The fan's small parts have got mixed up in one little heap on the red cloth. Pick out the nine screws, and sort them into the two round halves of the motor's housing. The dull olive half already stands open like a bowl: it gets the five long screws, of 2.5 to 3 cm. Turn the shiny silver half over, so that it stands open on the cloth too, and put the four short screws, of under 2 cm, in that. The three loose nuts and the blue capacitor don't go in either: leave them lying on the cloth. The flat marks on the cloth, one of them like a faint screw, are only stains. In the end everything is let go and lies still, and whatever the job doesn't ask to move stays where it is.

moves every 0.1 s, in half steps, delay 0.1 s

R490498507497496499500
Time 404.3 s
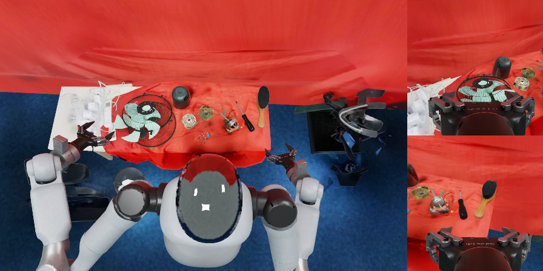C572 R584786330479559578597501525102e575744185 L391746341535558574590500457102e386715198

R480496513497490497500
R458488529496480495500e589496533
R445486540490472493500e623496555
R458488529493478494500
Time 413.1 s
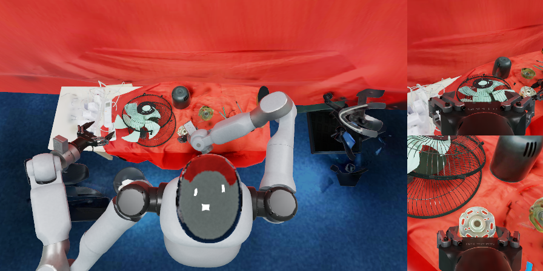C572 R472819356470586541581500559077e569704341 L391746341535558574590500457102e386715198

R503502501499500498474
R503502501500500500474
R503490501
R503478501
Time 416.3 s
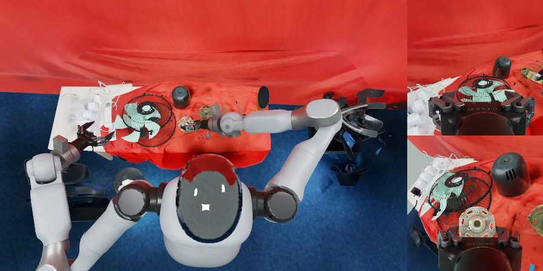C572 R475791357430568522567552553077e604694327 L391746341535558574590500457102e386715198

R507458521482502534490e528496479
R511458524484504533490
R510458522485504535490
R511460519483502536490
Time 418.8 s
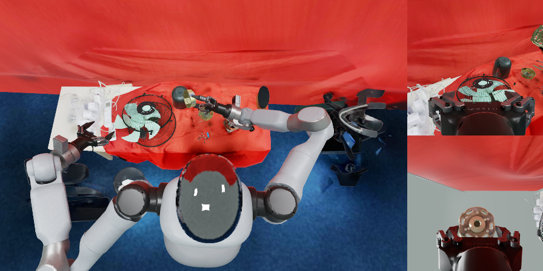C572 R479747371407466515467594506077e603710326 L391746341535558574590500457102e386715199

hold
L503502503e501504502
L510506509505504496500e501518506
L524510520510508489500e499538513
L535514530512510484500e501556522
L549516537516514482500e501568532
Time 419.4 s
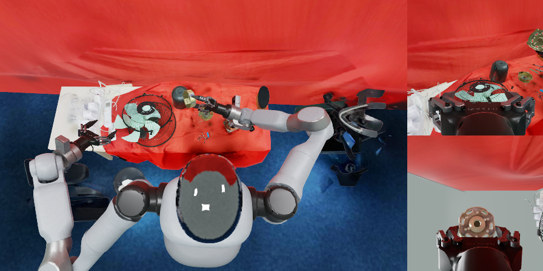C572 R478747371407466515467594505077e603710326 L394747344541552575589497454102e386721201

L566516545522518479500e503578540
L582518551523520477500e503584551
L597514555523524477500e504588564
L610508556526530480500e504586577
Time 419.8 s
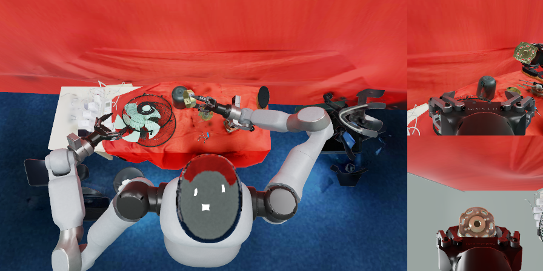C572 R478747371407466515467594505077e603710326 L406750351555536575582493443102e386734208

L620502554527532482500e503580586
L627498549528534483500e506572592
L632492542527536486500e506564596
L631490534524534489500e506554596
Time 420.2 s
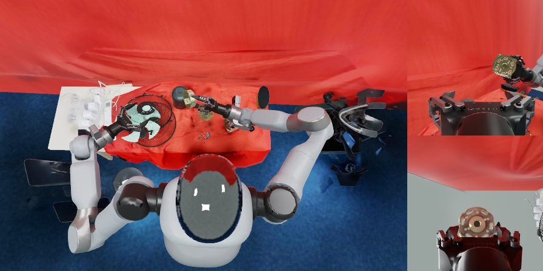C572 R478747371407466515467594506077e603710326 L431751362575514565566497425102e387751225

L625486525525534493500e505542594
L614486515523532497500e504532588
L598490509519528498500e505524579
L580492504517524499500e504516564
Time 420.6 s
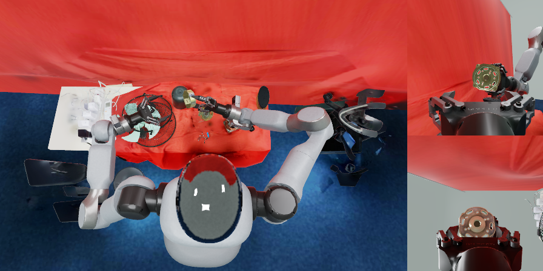C572 R478747371407466515467594506077e603710326 L457748367589499546546508411102e388760244

L558496503512516501500e501508548
L533498501507510501500e501504528
L513500499e500502511
L501502502
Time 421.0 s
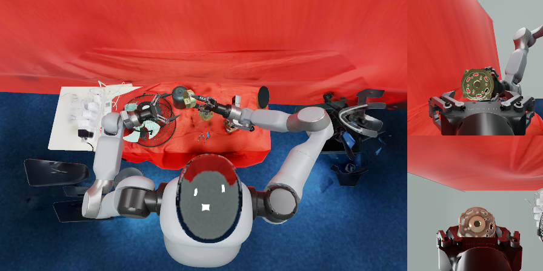C572 R478747371407466515467594506077e603710326 L470746367594496533534517407102e389762254

hold
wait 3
R479500492
R462502484
R458500479
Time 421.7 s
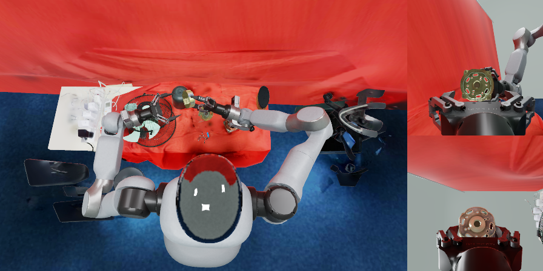C572 R476747371407467515467594506077e602710327 L470747368594496533533517407102e389762254

R477498488
R482498493e485490511
R480500494e482490513
R477500488
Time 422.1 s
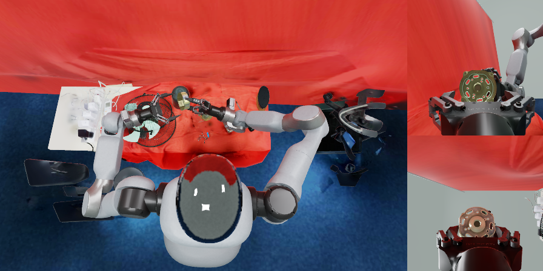C572 R471747368407466515467594506077e599711329 L470747368594496533533517407102e389762254

R483500492499498498490
R486500493
R489498494
R488498497
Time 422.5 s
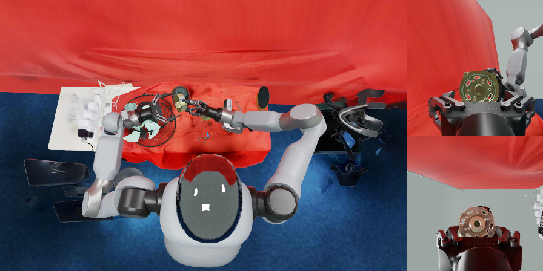C572 R468748367407467515467594505077e597710330 L470747368594496533533517407102e389762254

R488498497
R487498495
R492500497
hold
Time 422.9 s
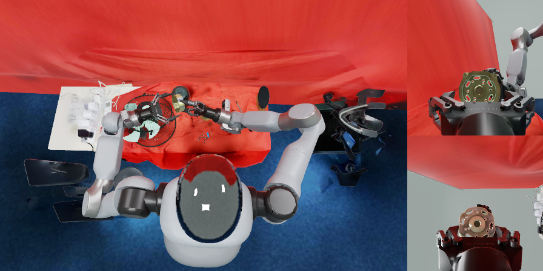C572 R466748366407467514468594505077e596711331 L470747368594496533533517407102e389762254

hold
hold
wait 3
L500500500500500500460
L500500500500500500460
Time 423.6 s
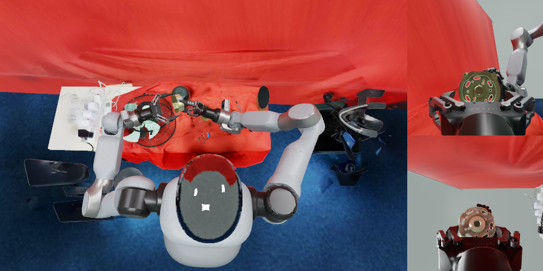C572 R465748366407467514467594505077e596711331 L470747368594496533533517407102e389762254

L500500500500500500460
L501500497500500500473
L501500497500500500473
L502500499500500500473
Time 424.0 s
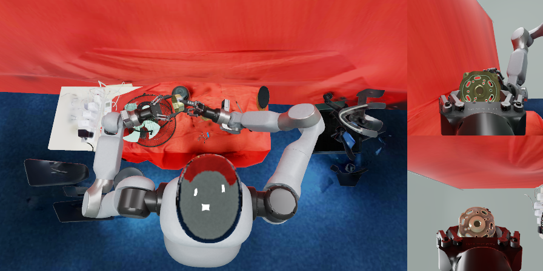C572 R465748366407467514467594505077e596711331 L470747368594496533534517407078e389762254

hold
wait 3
R500500500500500500525
R500500500500500500525
R500500500500500500522
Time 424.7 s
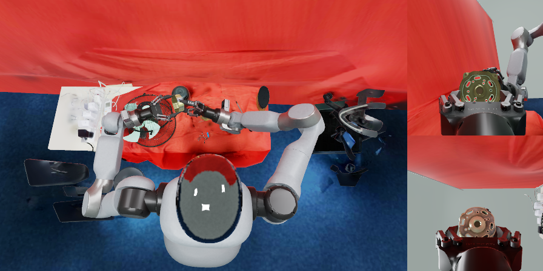C572 R465748366407467515467594505087e596711331 L470747368594496533534517407078e389762254

R500500500500500500507
R500500500
R502500499
R502500499
R500502500
R508504499
R516506497
R541518495
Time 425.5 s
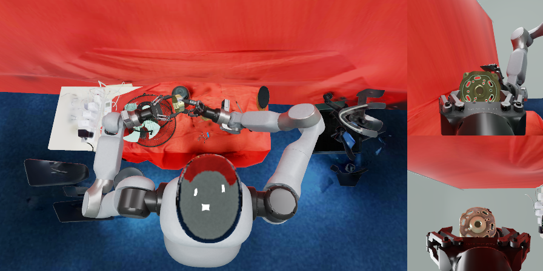C572 R465747366407467514467594505101e596711331 L470747368594496533533517407078e389762254

R563526489
R554524493
R547522492509496485500
R549524487519490474500
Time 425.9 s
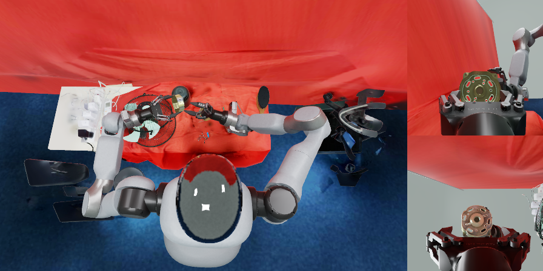C572 R475751364406468513469595506101e602709327 L470747368594496533534517407078e389762254

R559524491523490468460
R556526484521490469460
R554524478521490469460
R550528474521488469460e514426487
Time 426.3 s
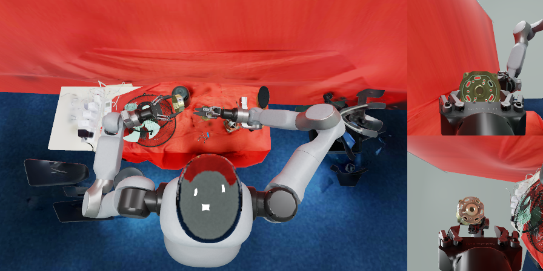C572 R486757360401488502489597519067e608698324 L470747368594496533534517407078e389762254

R545524473521488469460e510428489
R539528470523488468466
R535524471524488470481
R533524472521488469492
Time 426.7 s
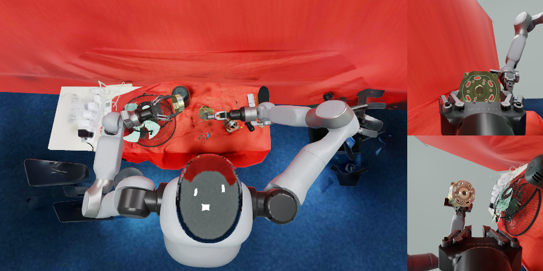C572 R494763354401511492508594534019e610684321 L470747368594496533534517407078e389762254

R530524474521490469500
R527524473524488470500
R525522472522488471500
R522522475521488469500
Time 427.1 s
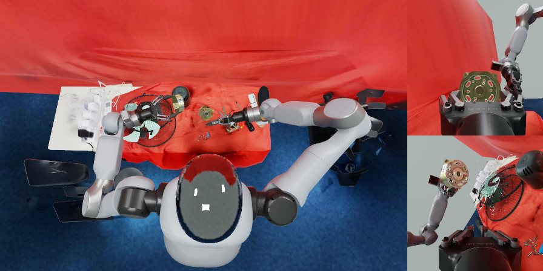C572 R500769348407535488525583550014e611673318 L470747368594496533534517407078e389762254

R519522474523488468500
R516520477522488471500e496456482
R514520478522486471500e493460484
R513520481522486471500
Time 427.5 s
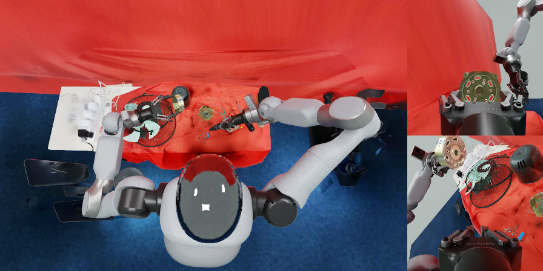C572 R504774344419557488537566565014e609662314 L470747368594496533534517407078e389762254

R510518483522486471500
R512520482521488469500
R512518484521488469500
R511516484519486470500
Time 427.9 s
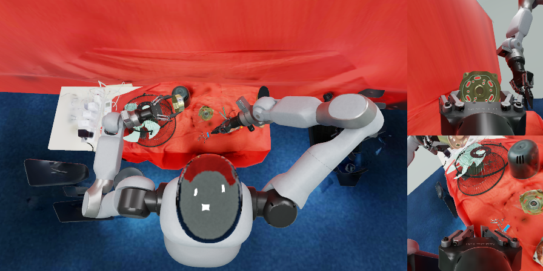C572 R507778342434575493544546578014e604653313 L470747368594496533534517407078e389762254

R504510489512490482500
R501506493512492484500e478480501
R507512497516492477500
R503506492513490481500
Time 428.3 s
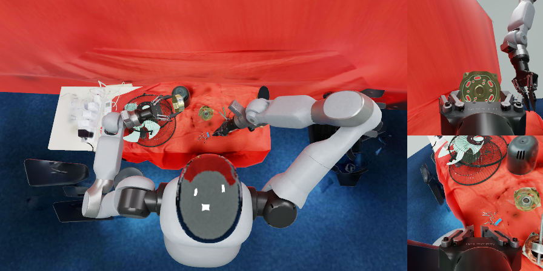C572 R509781341448585498545530584014e598647313 L470747368594496533534517407078e389762254

R504508494514490478500
R507510497520488471500
R499504494512490482500
R499502494512490482500e472488506
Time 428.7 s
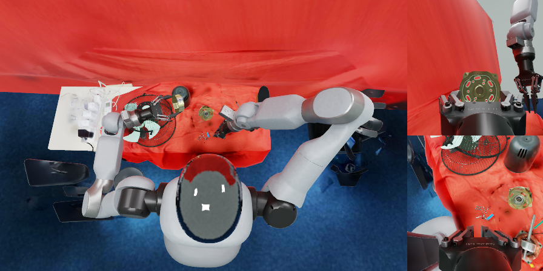C572 R510783340462593505542512590014e589641314 L470747368594496533534517407078e389762254

R506506499519490474500e460488509
R497502493512492484500
R497500493502496495500
hold
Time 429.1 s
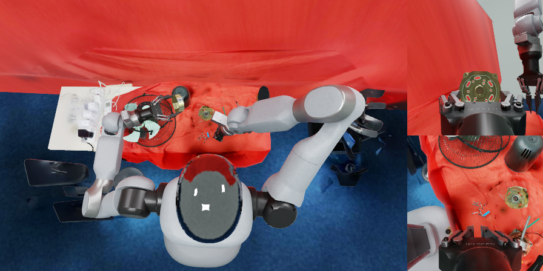C572 R510784339474596511538500592014e583639315 L470747368594496533534517407078e389762254

hold
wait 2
L508506499499502503490e500500504
L528528494496508511490e499500518
L555554486491516519490e499502538
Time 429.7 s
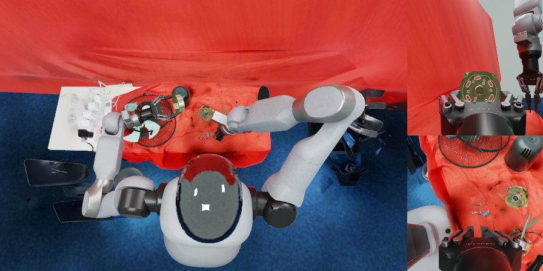C572 R510783340474596511538500592014e583639315 L471748367595498532532517407078e389763255

L574578480487524530490e501502556
L581598475485528540490e501498572
L577610472485530546490e500494583
L562620468486530552490e500486590
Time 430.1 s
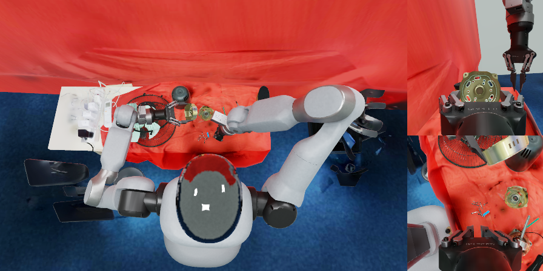C572 R510783340474596511538500592014e583639315 L486767363596524515512512402078e389762267

L538624472487526560490e499480592
L511622480492522565490e499472592
L485612491495518563490e500466590
L462598504497512563490e500462583
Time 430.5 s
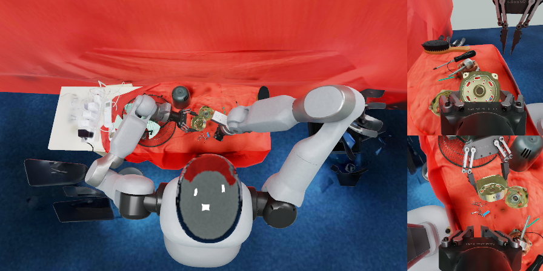C572 R510783340474596511538500592014e583639315 L493790359580559498493505400078e390759283

L446580517501508561490e501460576
L439558525504504553490e501460565
L440542527506500543490e499464551
L451528522506500532490e498472536
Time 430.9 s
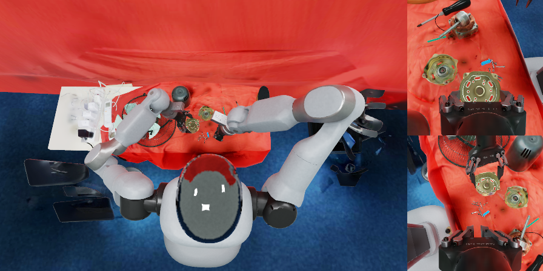C572 R510783340474596511538500592014e583639315 L484808362548588494486501401078e390752298

L469514514503500521490e500482524
L486504508501500508490e500492511
L495500504
L498500501
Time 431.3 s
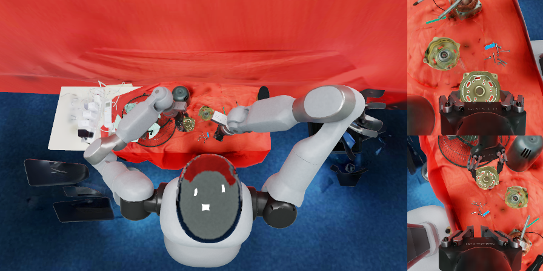C572 R510783340474596511538500592014e583639315 L478812365533594496487501401078e390748303

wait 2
L498504501
L498508501
L497512499e489480509
L498510501e486474513
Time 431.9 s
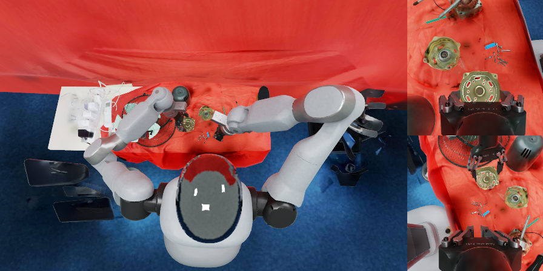C572 R510783340474596511538500592014e583639315 L478813365534594497486501401078e389747303

L493508503
L497508503
L498510501
L499510498e491480510
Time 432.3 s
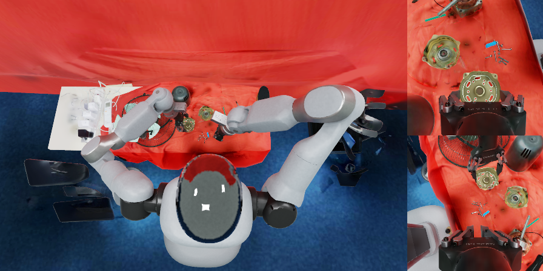C572 R510783340474596511538500592014e583639315 L477814365533594497487501401078e388745304

L501510497e488476512
L493510503
L496508502
L498508501
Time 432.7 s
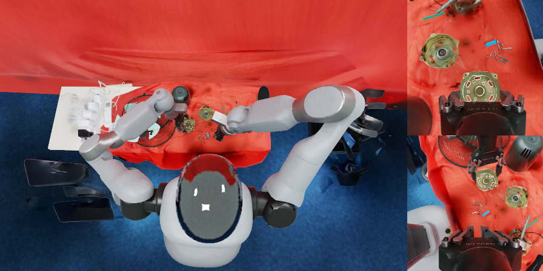C572 R510783340474596511538500592014e583639315 L478816365534594497487501401078e387742306

L497510499e494486507
L499510498e495484509
L495508502
L496512502
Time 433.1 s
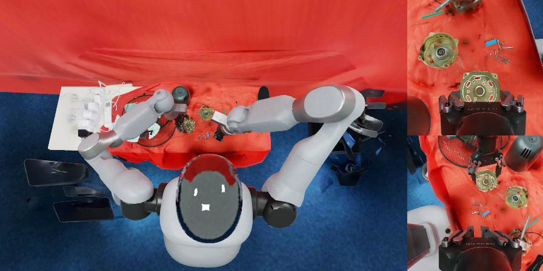C572 R510783340474596511538500592014e583639315 L478817365534594497486501401078e386741306

L500500500
hold
hold
hold
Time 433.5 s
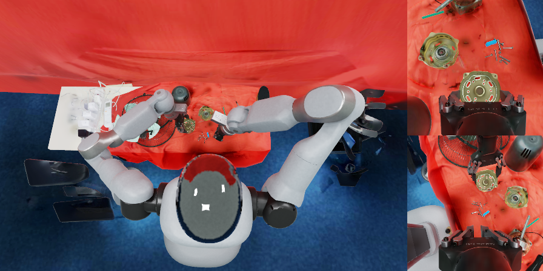C572 R510783340474596511538500592014e583639315 L478817365534594497487501401078e386740307

L500502500500500500523
L500502500500500500523
L500500500500500500520
L500500500500500500506
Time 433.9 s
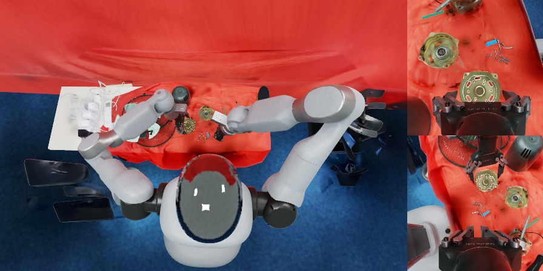C572 R510783340474596511538500592014e583639315 L478817365534594497487501401096e386740307

hold
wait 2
L492480501
L486460502
L475424507
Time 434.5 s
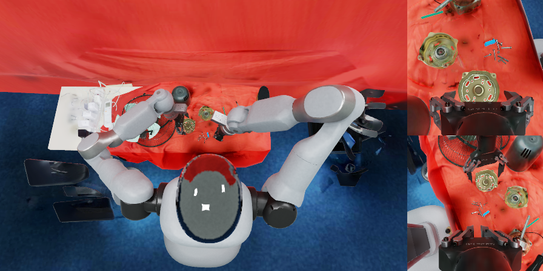C572 R510783340474596511538500592014e583639315 L477817364533594496486501401100e386740307

L468404508
L447402504502500495500e447428484
L431412492500502491500e435420463
L416420487501500493500
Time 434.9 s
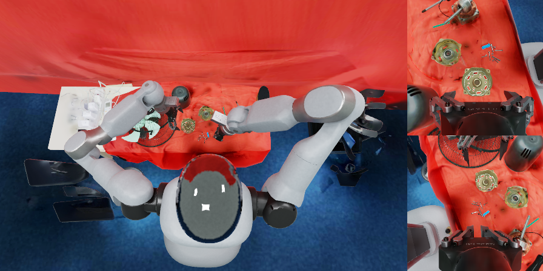C572 R510783340474596511538500592014e583639315 L468797364536593496486501401100e377729304

L421420485500500491500
L420418487500500491500
L420418487500500491500e458430444
L420416487500500491500e464430444
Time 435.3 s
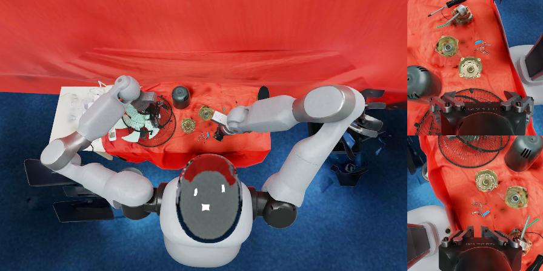C572 R510783340474596511538500592014e583639315 L451781361542590495486501401100e367716293

L416420489500500491500
L452456495
L482486504
hold
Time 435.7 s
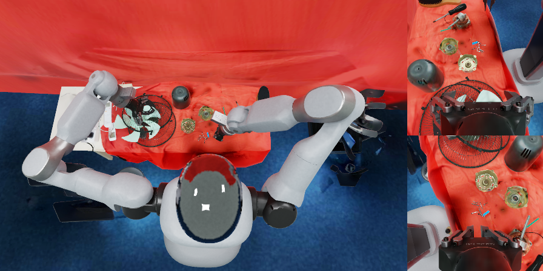C572 R510783340474596511538500592014e583639315 L439769359547588495486502401100e361706284

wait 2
R498506501500506500500
R496510500500512500500
R489522496501522502500
R489530494501532502500e512544532
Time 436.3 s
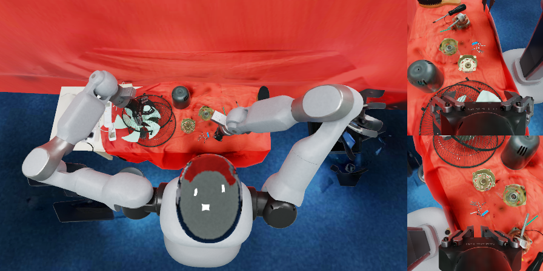C572 R510784340475596513542499591014e582639316 L439769359547588495486502401100e361707284

R488536488498536501500e513558540
R482536488496538502500
R483536490498536501500
R484536494500536500500e499566542
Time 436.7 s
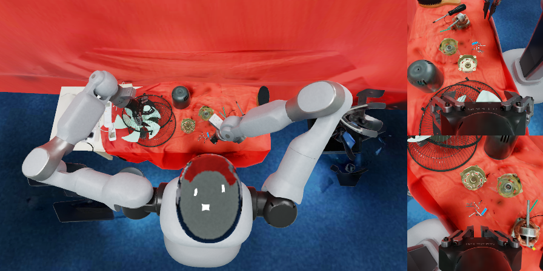C572 R508792340479596520567499574014e582650324 L439769359547588495486502401100e361706284

R486538493500538500500e510582542
R481538491497540503500
R482536493499540503500
R484536494500538500500e502594534
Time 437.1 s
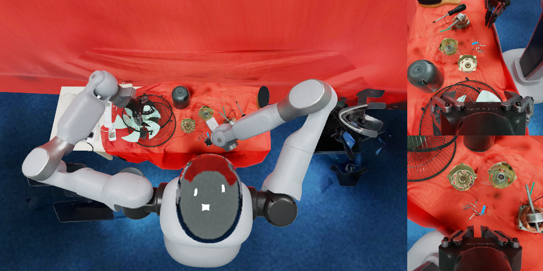C572 R505799339486596525586499551014e581663332 L439769359547588495486502401100e361706284

R485538491498538501500e511610530
R483540490497542503500
R484536494499540503500
R484532494498532501500e498594514
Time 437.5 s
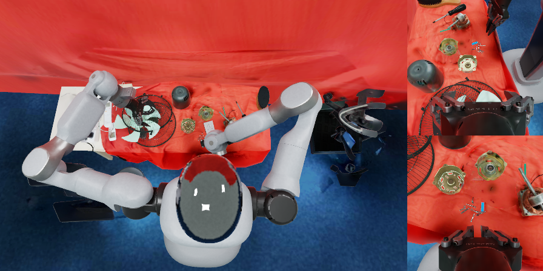C572 R503806339493596529597499525014e580680337 L439769359547588495486502401100e361706284

R491524495498522501500e515590504
R491522495499522503500
R495518498500520500500
R494516496500516500500e498548501
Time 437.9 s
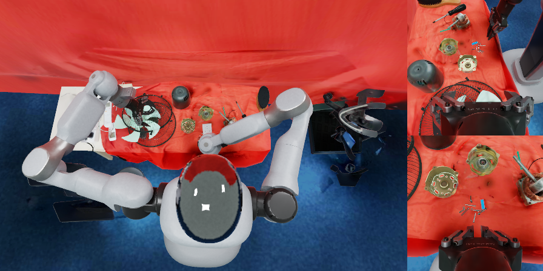C572 R501811338498596529600500508014e579694339 L439769359547588495486502401100e361706284

R495512498500514500500e504546498
R496512495498514501500
R498512501498512501500
R497512499498512501500
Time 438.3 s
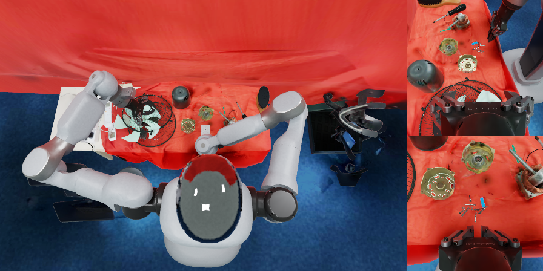C572 R500813338501596529600500498014e578701339 L439769359547588495486502401100e361706284

R497510499500512500500
R498506496500506500500
R500504496
hold
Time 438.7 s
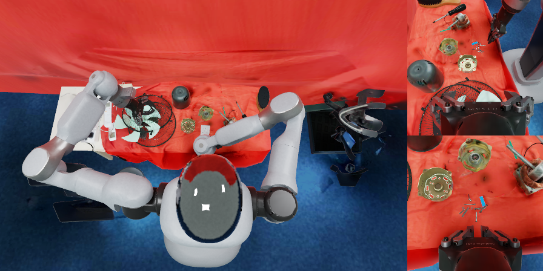C572 R499815338502596529600500493014e577703339 L439769359547588495486502401100e361706284

hold
R502504504
R501504508
R502506510
R502506510
R503506512
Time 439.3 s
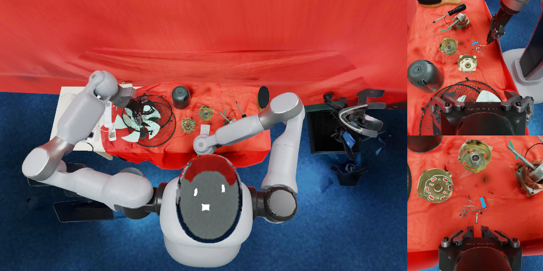C572 R499815339502596529600500492014e577703339 L439769359547588495486502401100e361706284

R503506512
R505506511
R504508509
R504508509
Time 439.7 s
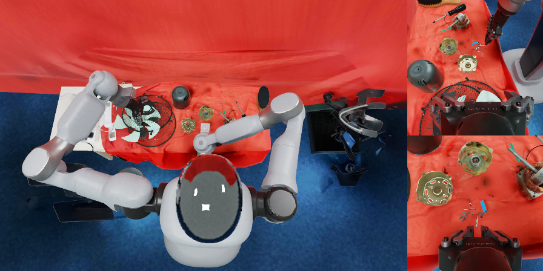C572 R499816341502596529600500492014e577704339 L439769359547588495486502401100e361706284

R502506510
R503504507
R503506503
R503510501
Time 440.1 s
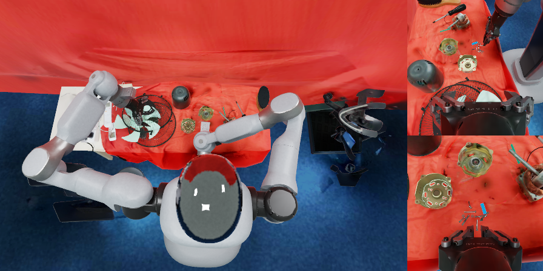C572 R499817343502596529600500492014e577704339 L439769359547588495486502401100e361706284

R503512501
R503510501
R502510499
R500510500
